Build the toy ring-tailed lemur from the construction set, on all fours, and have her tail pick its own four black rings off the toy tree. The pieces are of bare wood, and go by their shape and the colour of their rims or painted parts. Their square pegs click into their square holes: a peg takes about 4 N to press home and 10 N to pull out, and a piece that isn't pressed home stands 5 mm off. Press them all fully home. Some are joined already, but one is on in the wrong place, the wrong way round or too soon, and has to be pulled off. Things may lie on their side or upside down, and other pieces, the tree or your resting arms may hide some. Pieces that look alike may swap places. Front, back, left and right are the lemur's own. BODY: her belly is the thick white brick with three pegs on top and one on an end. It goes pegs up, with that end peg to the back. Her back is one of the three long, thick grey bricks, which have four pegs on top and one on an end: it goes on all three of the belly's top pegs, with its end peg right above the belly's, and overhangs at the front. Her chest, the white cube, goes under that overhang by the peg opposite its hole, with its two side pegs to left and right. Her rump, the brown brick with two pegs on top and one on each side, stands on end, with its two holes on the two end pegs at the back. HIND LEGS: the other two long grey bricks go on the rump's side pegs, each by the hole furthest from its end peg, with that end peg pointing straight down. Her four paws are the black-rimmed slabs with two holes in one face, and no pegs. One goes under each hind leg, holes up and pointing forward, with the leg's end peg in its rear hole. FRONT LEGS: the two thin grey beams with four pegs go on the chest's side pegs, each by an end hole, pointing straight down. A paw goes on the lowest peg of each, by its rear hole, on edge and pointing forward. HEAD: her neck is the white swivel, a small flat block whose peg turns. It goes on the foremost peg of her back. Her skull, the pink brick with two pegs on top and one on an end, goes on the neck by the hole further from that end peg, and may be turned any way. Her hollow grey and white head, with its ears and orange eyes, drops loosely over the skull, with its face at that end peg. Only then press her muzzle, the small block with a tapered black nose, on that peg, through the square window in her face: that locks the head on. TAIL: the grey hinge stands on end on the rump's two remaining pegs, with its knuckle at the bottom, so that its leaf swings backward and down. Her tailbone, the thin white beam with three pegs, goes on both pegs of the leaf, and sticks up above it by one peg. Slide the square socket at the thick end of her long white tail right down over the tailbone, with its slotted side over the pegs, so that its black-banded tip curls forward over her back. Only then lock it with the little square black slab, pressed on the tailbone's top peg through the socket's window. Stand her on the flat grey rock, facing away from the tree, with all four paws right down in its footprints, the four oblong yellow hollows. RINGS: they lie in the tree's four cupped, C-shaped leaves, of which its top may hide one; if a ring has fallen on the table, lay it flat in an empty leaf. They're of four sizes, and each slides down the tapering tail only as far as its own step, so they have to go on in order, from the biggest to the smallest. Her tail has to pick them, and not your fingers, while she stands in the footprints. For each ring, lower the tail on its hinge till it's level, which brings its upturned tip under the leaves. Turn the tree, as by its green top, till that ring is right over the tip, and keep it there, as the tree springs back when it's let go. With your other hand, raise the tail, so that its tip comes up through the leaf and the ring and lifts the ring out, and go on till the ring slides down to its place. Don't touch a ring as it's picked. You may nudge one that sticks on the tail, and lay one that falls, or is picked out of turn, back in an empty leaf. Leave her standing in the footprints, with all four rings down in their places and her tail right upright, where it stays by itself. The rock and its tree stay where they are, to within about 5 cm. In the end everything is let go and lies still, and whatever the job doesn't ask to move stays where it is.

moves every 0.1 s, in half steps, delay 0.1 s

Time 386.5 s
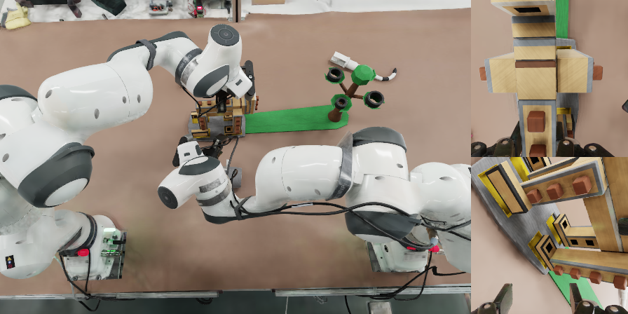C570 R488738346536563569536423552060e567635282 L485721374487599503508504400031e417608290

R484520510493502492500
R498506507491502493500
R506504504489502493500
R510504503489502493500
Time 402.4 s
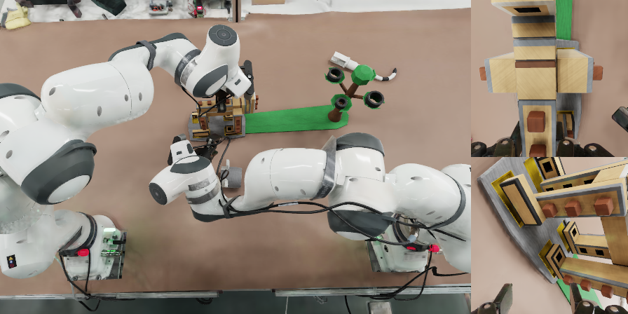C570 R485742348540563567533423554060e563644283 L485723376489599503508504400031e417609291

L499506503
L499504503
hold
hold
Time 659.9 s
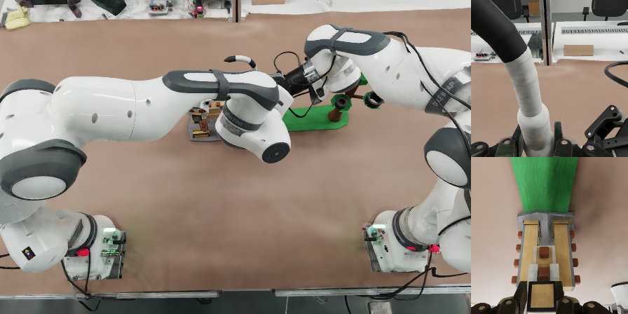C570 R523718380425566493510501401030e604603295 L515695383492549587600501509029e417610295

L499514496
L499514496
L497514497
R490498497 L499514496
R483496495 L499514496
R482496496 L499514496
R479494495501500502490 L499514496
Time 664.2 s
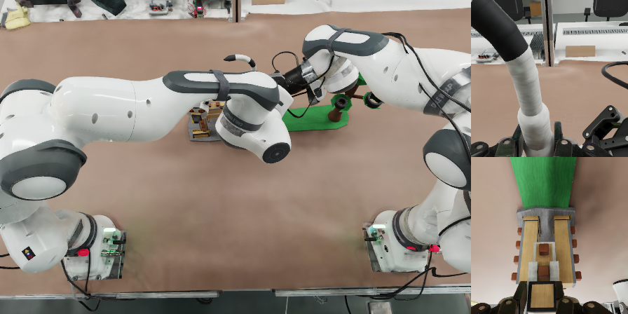C570 R521717380425565493509500400030e603603294 L514695384490549587600503510029e417610295

R452476479499494509490 L504516494494502496490
R452476479497494510490 L505516496494502496490
R452476479497494510490 L505516496494502496490
R454476479497494510490 L504516494494502496490
R454478479498494507490 L504516494494502496490
R454478479498494507490 L504516494494502496490
R454478479498494507490 L504516494494502496490
R454478479498494507490 L504516494494502496490
R454478479496494508490 L504516494494502496490
R454478479496494508490 L504516494494502496490
R464484483498496507490 L504516494494502496490
R471488485499496504490 L504516494494502496490
R474488486 L504516494494502496490
R479492489499496503490 L504516494494502496490
R484496491501498502490 L504516494494502496490
R489498493 L504516494494502496490
R489498493500498500490 L504516494494502496490
R494502496 L504516494494502496490
R499504498501498497490 L504516494494502496490
R501506497 L504516494494502496490
R501506497 L504516494494502496490
R501506497 L504516494494502496490
R501506497 L504516494494502496490
R501506497 L504516494494502496490
R501506497 L504516494494502496490
R501506497 L504516494494502496490
R501506497 L504516494494502496490
R501506497 L504516494494502496490
R492500496501498491490 L503508497497500499490
R485494495503498484490 L500500500500500500490
R480492492501496485490
R475490490503496490490
R472488489 L501500497
R472486487500496500490 L502502493
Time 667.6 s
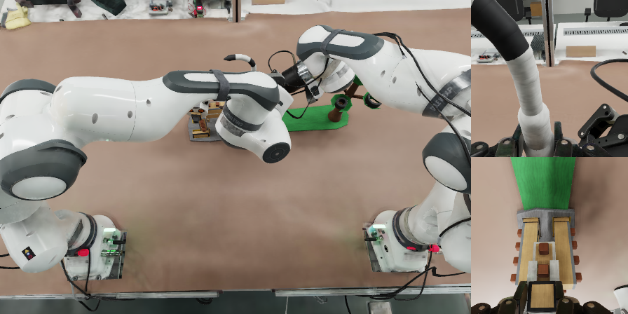C570 R519717380428569493509500400030e603603293 L514695384490548587599503510029e417610295

R472486487 L502502493
R467484486 L502502493
R462480484499494503490 L502502493
R462480484 L502502493
R462480484 L500502500
R462480484 L500502506
R462480484 L500502506
R464480483 L500502506
R464480483 L500502506
R464480483 L500502506
R464480483 L500502506
R464480483 L500502506
R464480483 L500502506
R464480483 L500502506
R464480483 L500502506
R464480483 L500502506
R464480483 L500502506
R459478481499494503490 L500502506
R454476479498494505490 L500502506
R449474478498494505490 L500502506
R449474478498494505490 L500502506
R451474477498494505490 L500502506
R451474477498494505490 L500502506
R451474477498494505490 L500502506
R451474477498494505490 L500502506
R451474477498494505490 L500502506
R451474477498494505490 L500502506
R451474477498494505490 L500502506
R451474477498494505490 L500502506
R451474477498494505490 L500502506
R451476477498494505490 L500502506
R451476477498494505490 L500502506
R462480482499494503490 L501502504
R469484486500496500490 L501502504
R472486487
R477488489
R482492492501496497490 L501502502
R487494494
R489496493
R494498496502498495490
R499500498502498495490 L502502499
R502502499502498493490
R502502499502498495490
R502502499502498495490
R500502500502498495490
R500502500502498495490
R500502500502498495528
R500502500502498495528
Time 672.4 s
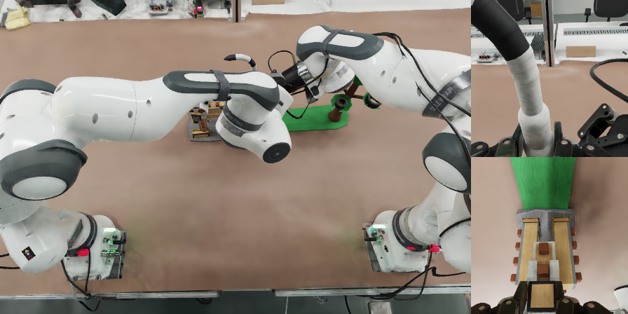C570 R519717380428569493509500400030e603603293 L514695384490548587599503510029e417610295

R500502500502498495528
R502502499502498495519
R504502501502498495506
R507502502
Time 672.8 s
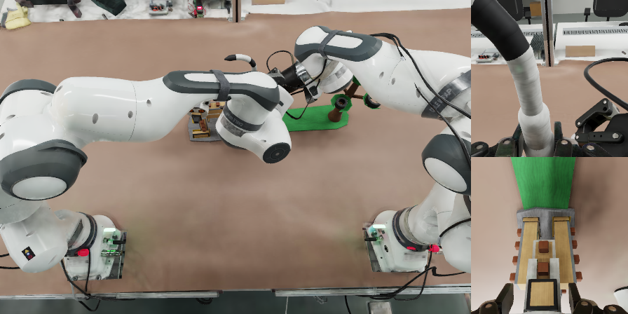C570 R518717379429570494509500400058e602603293 L514695383490549587600503509029e417610295

R510502503
R510502503
R510502503
R509500501
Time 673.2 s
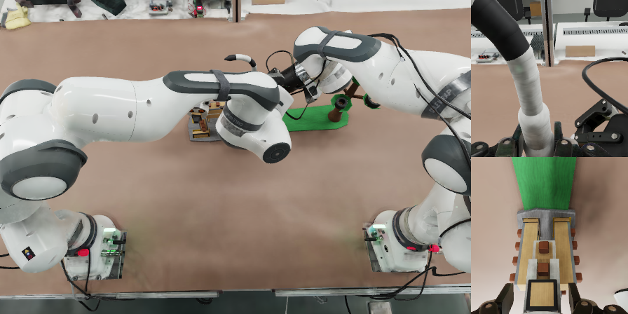C570 R518717379430571494510501400058e602603293 L514695383490549587600503509029e417610295

R507500502
R505498502
R504498501
R504498501
R504498501
R504498501
R504498501
R504498501
R504498501
R504498501
hold
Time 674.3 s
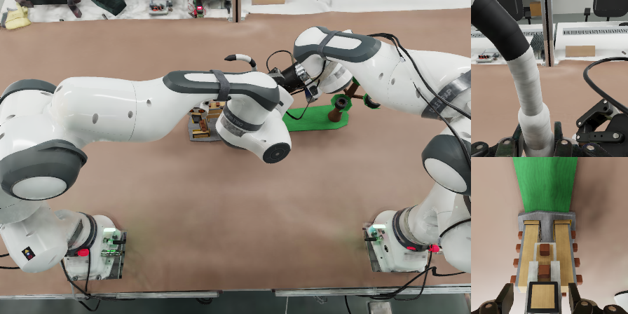C570 R519718380430571494510501401058e602603293 L514695383490549587600503509029e417610295

hold
R499498496
R499498496
R498498494
R498498494 L498500501500500500528
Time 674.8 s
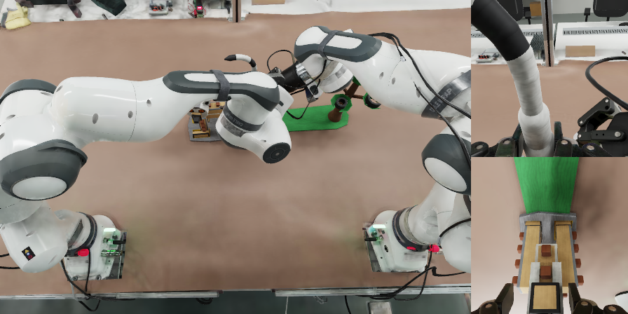C570 R520718380430572494510501400058e602603293 L514695383490549587600503509029e417611295

R498498494 L498500501500500500528
R498498494 L498500501500500500528
R498498494 L498498501500500500522
R498498494 L498488501502500499509
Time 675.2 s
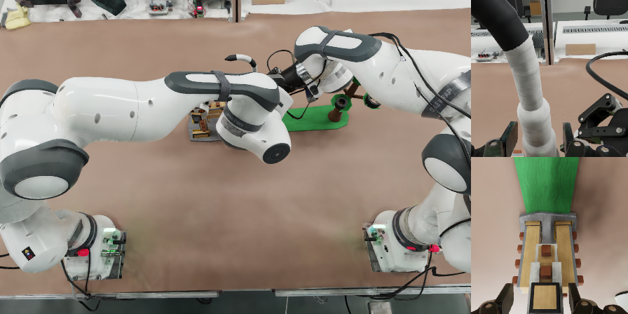C570 R520718380430572494510501400058e602603293 L514697383490549587599504509052e418611295

R498498494 L501480502
R498498494 L501476502
R498498494 L501476502
R499498496 L501476502
R499498498 L501476502
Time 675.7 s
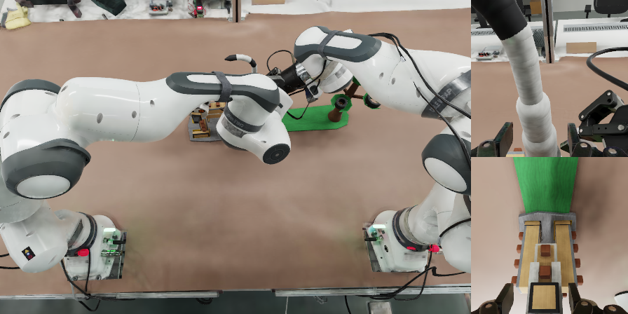C570 R519718380430571494510501400058e602603293 L514698383490549586599504509057e418611295

R501496497 L501476502
R501498497 L501476502
R502498499 L498480501
R502496499 L497482499
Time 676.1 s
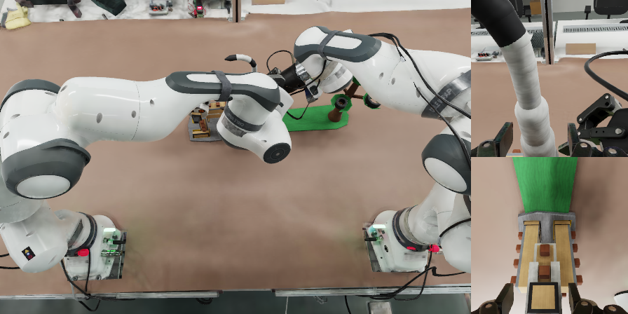C570 R519718380430571494510501401058e602603293 L514697384490549587599503510057e418611295

R501498497 L495488498
R501498497 L495490498
R502498499 L495492498
R502498499 L495494498
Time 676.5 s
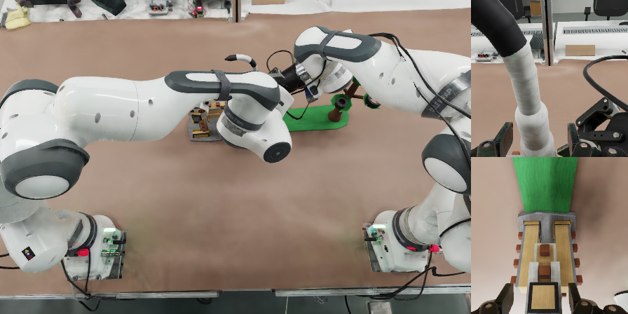C570 R519718380430571494510501401058e602603293 L514696384490549587599503510057e418611295

R501498497 L495494498
R501498497 L495494498
R502496499 L495494498
R502498499 L495494498
R502498499 L495494498
R501498497 L495494498
R502498499 L495496498
R502498499 L495498498
R502498499 L495500498
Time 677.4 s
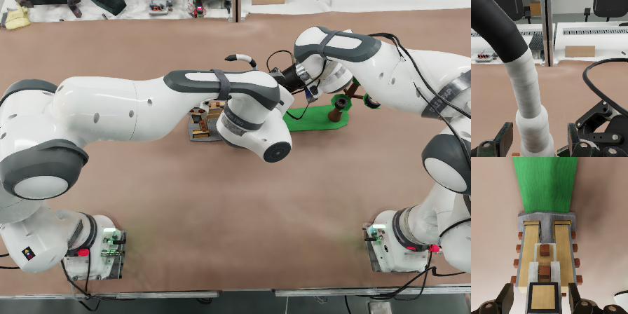C570 R519718380430571494510501401058e602603293 L514695384490549587600502510057e418611295

R501498497 L495500498
R502498499 L495500498
R502498499
R501498497
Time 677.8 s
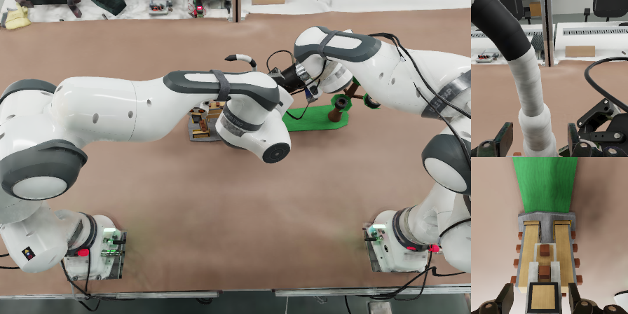C570 R519718380430571494510501401058e602603293 L514695384490548587600503509057e417610295

R501498497
R501498497
R502498499
R502496499 L502500499
R504494499 L501498497
R517482500 L503490484
R528470500 L504484471
R548446504 L506474447
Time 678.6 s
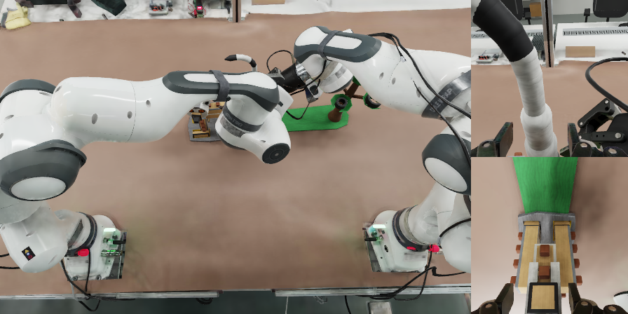C570 R520717380431572493511501401058e603603293 L514695383490548587600503509057e417610294

R565426502503498501500 L506470430
R578402499513490500528 L505490420507498502500
R583386495523482498528 L501514416511498502500
R584370491537470495526 L499564422523498504500
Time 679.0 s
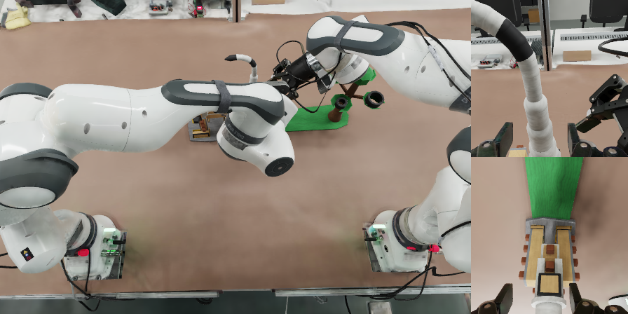C570 R529709383434575493515505401066e613599292 L515690374491545589600504508057e417609291

R580360486546460492513 L501602434534502505500
R575354483552450490500 L505626456538502505500
R573352484553444489500 L509642473538502505500
R572358488555440486500 L513618500529500504500
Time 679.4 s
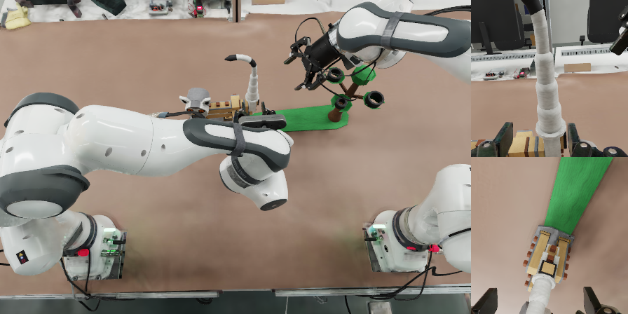C570 R544689383443582498539524411085e638594289 L514700363491528595600506507057e423612288

R577370489551436483500 L512590517520498501500
R580392492547432478500 L515552524508498499500
R582408498546428475500 L518524525
R582426504543426472500 L518508519
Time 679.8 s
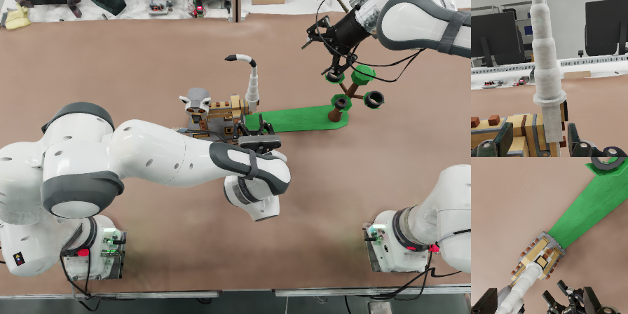C570 R557671382452588503568539438085e657595283 L513713363492517598599508507057e432620289

R579438505540424470500 L517508511
R579446505533420469500 L515512507
R578450504531420468500 L513514506
R578464504527418469500 L513516506
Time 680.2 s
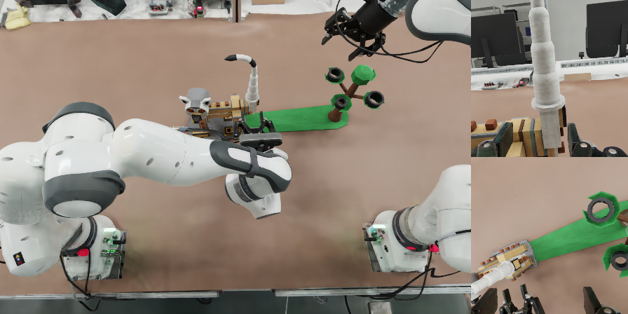C570 R571662383466594505591535477085e663597281 L514712364492517598599507507057e432621289

R576476504523416470500 L513516506
R575498502517414470500 L510518505
R575514502512412470500 L510518505
R573528501507412472500 L510518505
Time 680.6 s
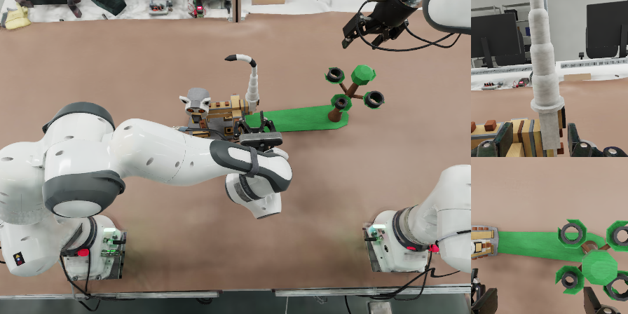C570 R586660384481598506596517521085e666597281 L514712365492517598600507507057e432621289

R568534501503410473500 L510518505
R559540498498418477500 L510518505
R552544496498424482500 L510518505
R532542495496442489500 L508516504
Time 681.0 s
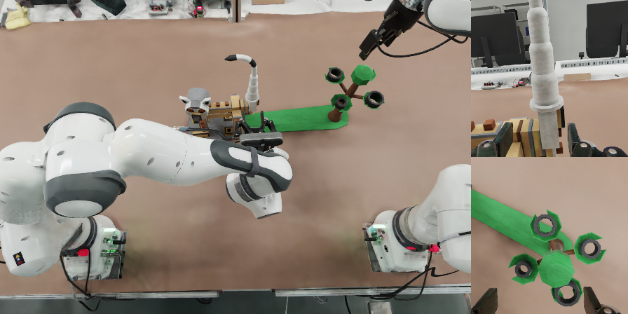C570 R599666385496600503581502559085e668598283 L515712365492517598600507507057e432621290

R516542492495456493500 L505510502
R500530489497472499500 L503506501
R490520491498482501500
R484508491499488504500
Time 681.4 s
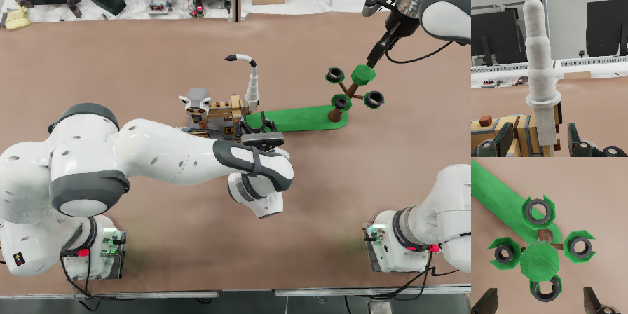C570 R605672385502600500569499573085e668599284 L515714365491518598599507508057e433623290

R483502494499490504500
R482500496500490506500
R483500495500492506500
R483500495500492506500
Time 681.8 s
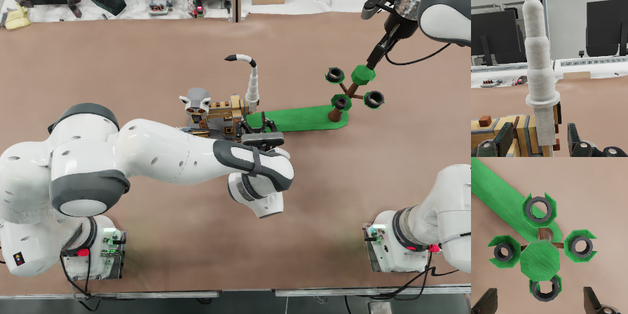C570 R605673385502600500568498573085e669599284 L515714365491518598600507508057e433623290

R483500495500492506500
R483500495500492506500
R483500495500492506500
R482500496499492504500
R484500497499494504500
R489500498
R494500500
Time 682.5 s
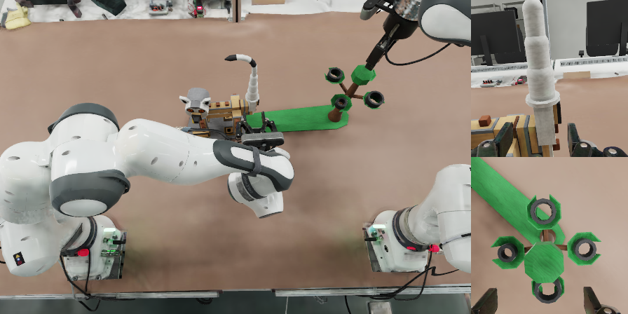C570 R604673384501600500566500575085e670600285 L515714365491518598600507507057e433623290

R496500499
R496500499
R494500500
R494500500
R494500500
R494500500
R494500500
R496500501
hold
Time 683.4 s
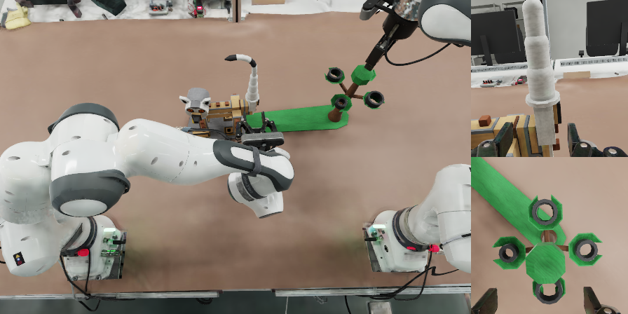C570 R603673384500600500566500575085e670600285 L515714365491518598600507507057e433623290

hold
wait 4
R497514503 L498502511
R495528504500498500500 L497502522
R497526503 L499502522
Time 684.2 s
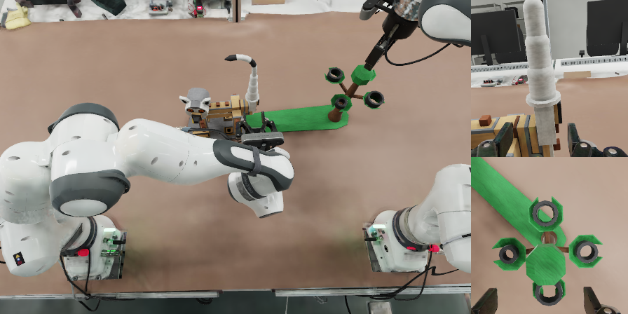C570 R603674385500600500565500576085e670600285 L515714366491518598599506508057e433623290

R497530503 L499502526503500501500
R498528505500498500500 L501502525
R498528507 L502502523
R502520506 L506502517
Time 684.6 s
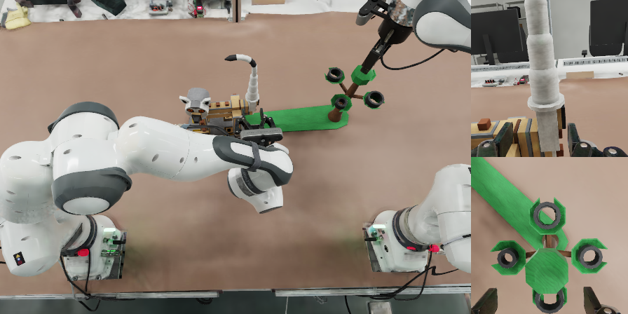C570 R602678385499600500564501577085e671600286 L514715369490518598599506509057e434623291

R502518506 L508500516
R502516506 L508498516
R501518508501500497500 L509498518
R501520508 L508496521
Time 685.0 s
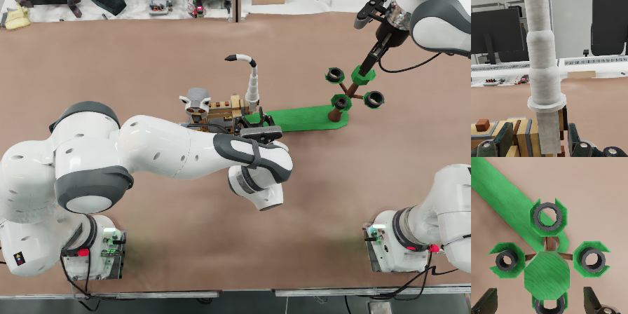C570 R601681385498600500564502577085e671600287 L514715370489518598599506510057e434624292

R503520508 L508496523504504501500
R503514508 L511496517505506502500
R505508507 L511496513505506502500
R505504509 L512496509503506503500
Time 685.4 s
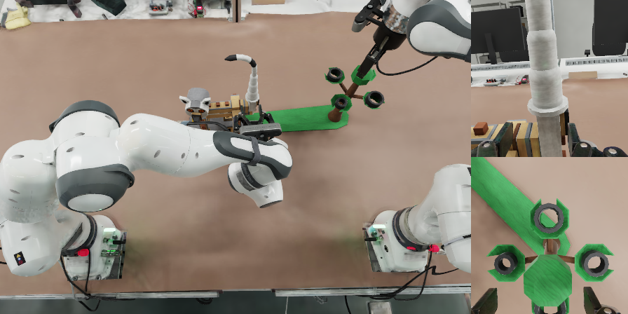C570 R601684385497600500563502577085e671601287 L513716373488518598599506511057e434624292

R507502508 L513496506503506501500
R507502508 L513494506503506501500
R507502508 L511494507503506503500
R507502508 L508494505503506503500
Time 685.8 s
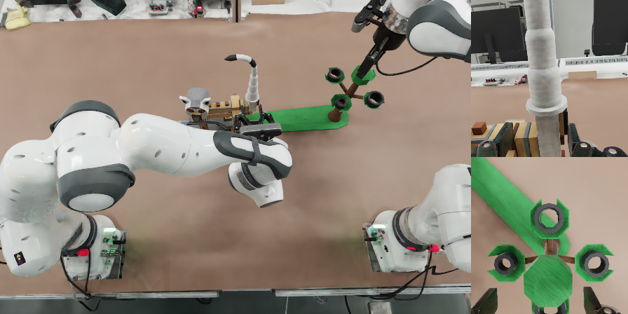C570 R601684385497600500563502577085e671601287 L513716373488518598599506511057e434624293

R507502508 L508494505503506503500
R505502509 L508494505503506503500
R505500509 L508494505503506503500
R505500507 L508494505503506503500
R505500507 L508496504503504503500
R505500507 L503498503
R505500507
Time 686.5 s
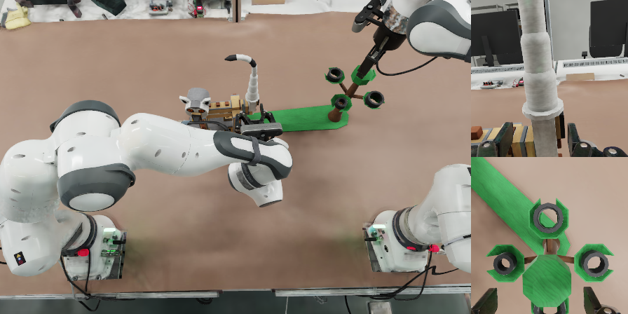C570 R601684385497600500563502577085e671601287 L514715373490517598599507509057e434624293

R505500507
R505500507
R505498507
R505496507
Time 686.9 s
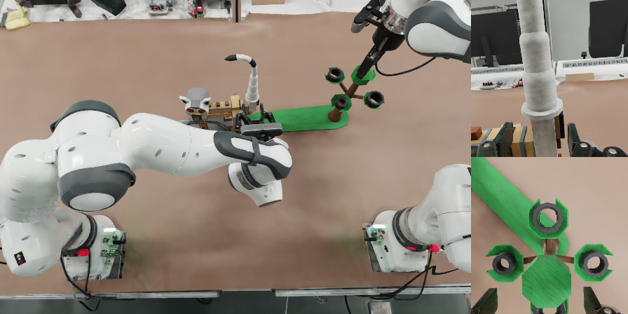C570 R601684385499600500563501577085e670600287 L515715374490517598599507509057e434625293

R504496505
R503496503
R503496501
R502496499
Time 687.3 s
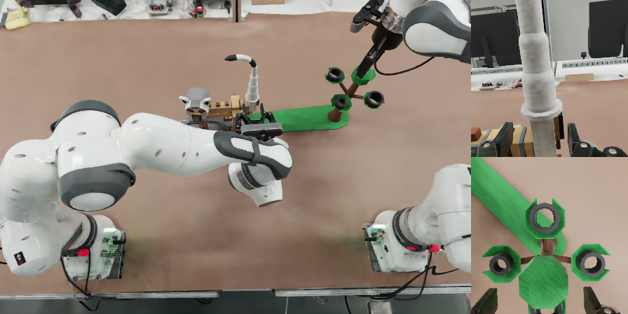C570 R601684386500600500564500577085e669600287 L515715374490517598599507509057e434625293

R502496499
R502496499
R502496499
R502506499 L499500503
R501516497499498503500 L498500505
R501526497 L497502510
R498534494 L498502511
R495540491 L497502516
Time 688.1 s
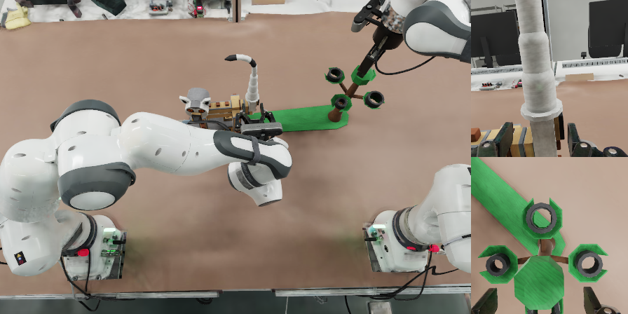C570 R602685387500600501564500577085e669600288 L514715374490516598599507509057e434625293

R494542489 L499504520
R492540490 L500504523
R493536492 L501506525
R493528492 L504506522
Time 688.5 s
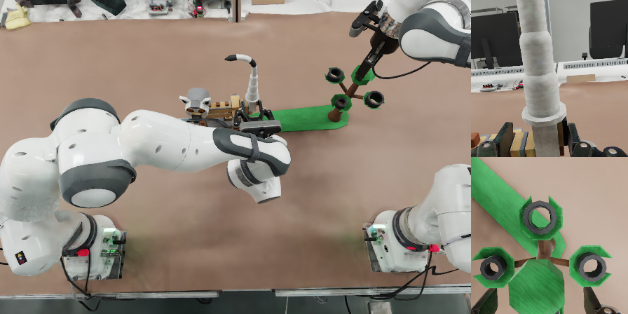C570 R603690387500600500564500577085e668599288 L513715377490516598599508509057e434625294

R492522490 L504508522
R490520491 L504508522
R490518491 L504508522
R490516491 L504508524
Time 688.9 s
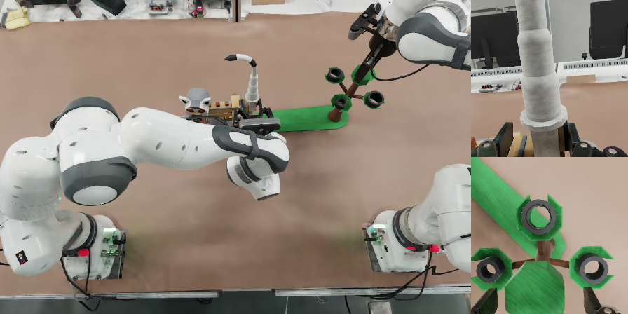C570 R603692387500600500564500577085e667599288 L513716379490516598599507509057e433625296

R490516491 L504506524
R490514491 L505506519
R490512491 L505504515
R490512491 L506504511
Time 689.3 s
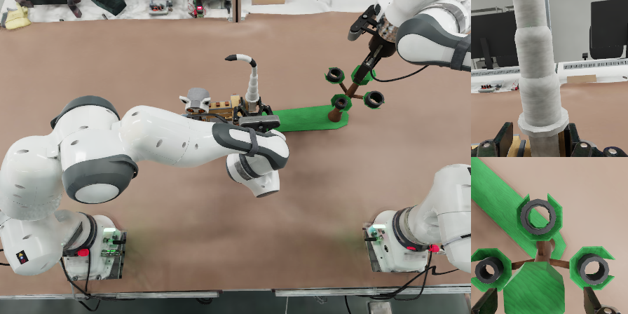C570 R603693387500600500564500577085e667599288 L513716381490516598599507509057e433626296

R490510491 L506504506
R490510491 L506504506
R490510491 L506502506
R490510491 L506502504
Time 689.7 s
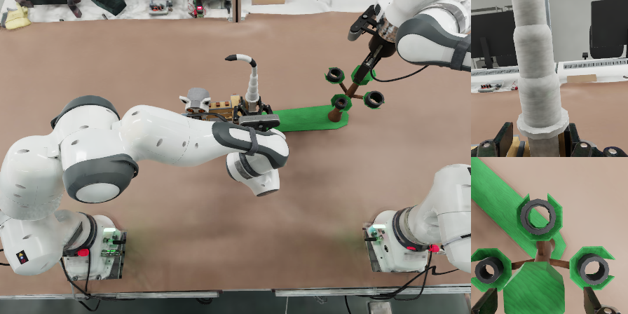C570 R603693387500600500564500577085e667599288 L513716382490516598599507509057e433626297

R490510491 L505502502
R490510491 L504500501
R492506495 L504500501
R494502496 L504500499
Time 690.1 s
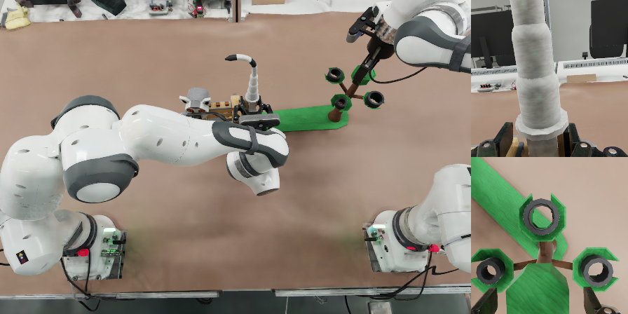C570 R602694386500600500563500577085e667599288 L513717382490516598599507509057e434626297

L504500499
L504500499
L504500499
L504500499
L504500499
hold
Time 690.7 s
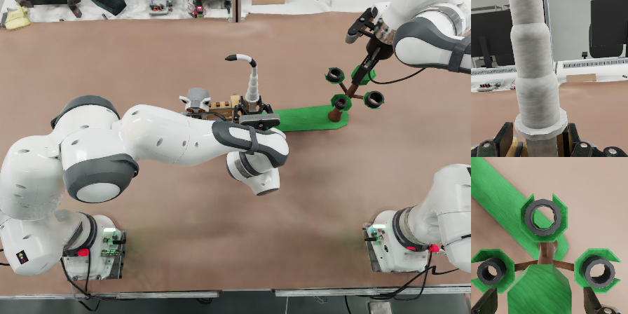C570 R602694386500600500563500578085e667599289 L513717382490517598599507509057e434626297

hold
hold
hold
hold
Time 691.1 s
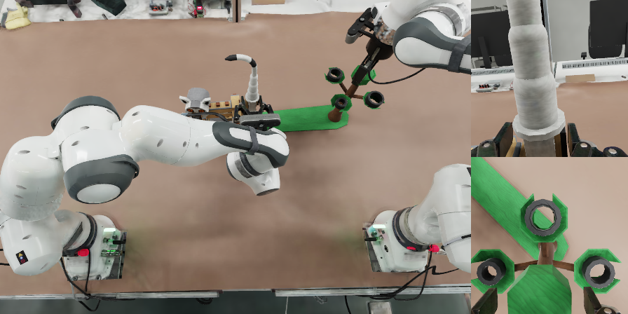C570 R602694386500600500563500578085e667599289 L514716382491516598599507508057e434626296

hold
hold
hold
hold
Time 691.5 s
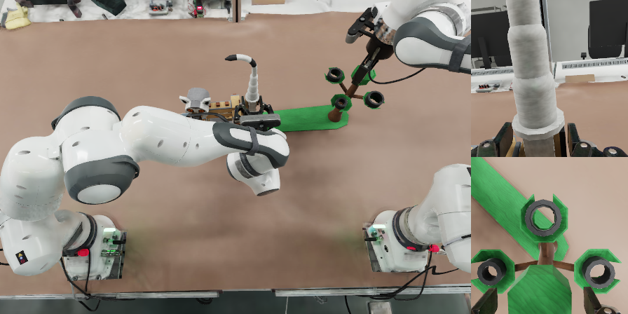C570 R602694386499600500563500578085e667599289 L514716382491516598599507508057e434626296

hold
hold
hold
hold
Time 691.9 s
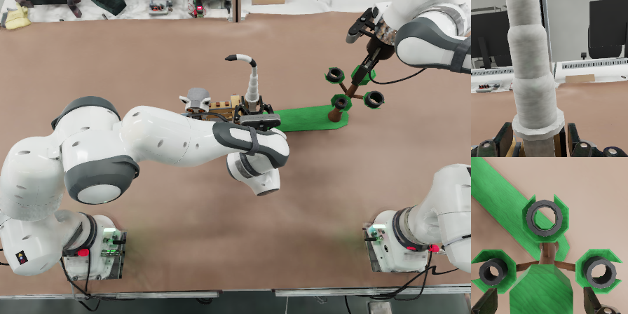C570 R602694386498600500563501578085e668600289 L514716382491516598599507508057e434626296

hold
R503500501500500500460
R503500501500500500460
R503500501500500500460
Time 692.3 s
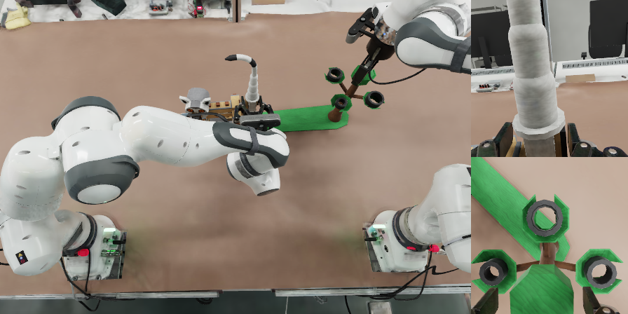C570 R601694386498600500563501577076e668600289 L514717382490516598599507509057e434626296

R503500501500500500460
R500500500500500500460
R500500500500500500460
R500500500500500500460
